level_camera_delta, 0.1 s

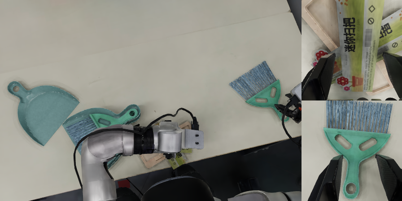R 382 883 245, -44 73 52, 77 0 64, 43. L 53 912 128, 8 100 -1, -5 0 -100, 61. Camera 937, 0 96 27, 100 0 0

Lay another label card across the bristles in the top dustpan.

R500500500500500500501 L499507500499500500501
